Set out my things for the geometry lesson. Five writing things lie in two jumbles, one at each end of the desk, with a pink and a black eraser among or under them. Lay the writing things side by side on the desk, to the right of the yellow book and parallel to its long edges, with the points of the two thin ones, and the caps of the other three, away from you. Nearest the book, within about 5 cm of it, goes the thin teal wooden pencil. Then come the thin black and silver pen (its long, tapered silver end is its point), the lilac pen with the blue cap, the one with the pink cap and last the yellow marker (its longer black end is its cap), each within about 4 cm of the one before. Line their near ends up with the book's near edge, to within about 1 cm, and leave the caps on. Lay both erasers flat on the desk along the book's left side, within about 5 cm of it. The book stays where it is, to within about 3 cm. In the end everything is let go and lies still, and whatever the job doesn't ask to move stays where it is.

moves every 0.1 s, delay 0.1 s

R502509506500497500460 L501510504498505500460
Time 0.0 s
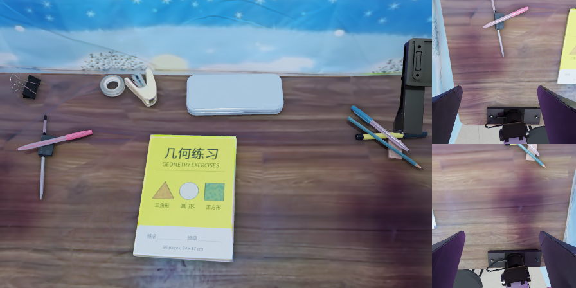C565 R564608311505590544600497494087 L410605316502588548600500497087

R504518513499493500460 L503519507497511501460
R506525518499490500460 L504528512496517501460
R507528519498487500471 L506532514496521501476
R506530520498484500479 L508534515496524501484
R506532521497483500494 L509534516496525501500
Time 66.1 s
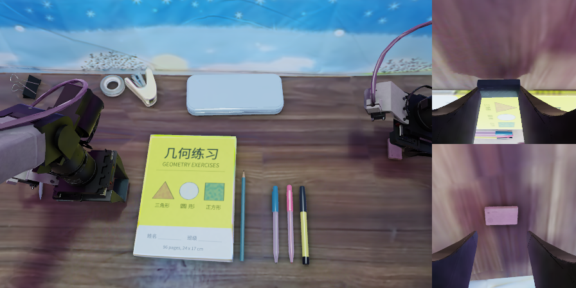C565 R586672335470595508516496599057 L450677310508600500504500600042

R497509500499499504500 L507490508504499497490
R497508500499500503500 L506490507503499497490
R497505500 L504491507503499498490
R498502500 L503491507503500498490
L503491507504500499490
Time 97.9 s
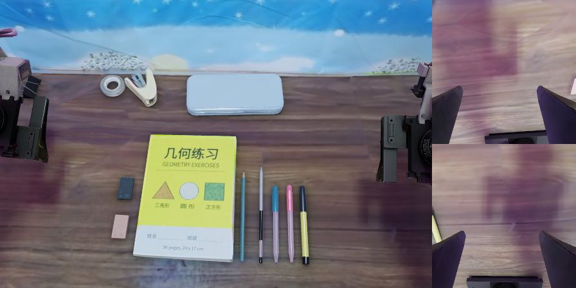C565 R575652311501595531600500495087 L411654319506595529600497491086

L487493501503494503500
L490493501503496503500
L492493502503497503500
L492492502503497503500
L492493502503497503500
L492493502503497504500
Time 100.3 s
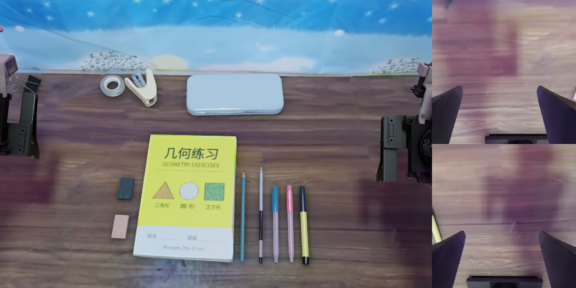C565 R575652311501595531600500495087 L407652319502594533600499496086

done
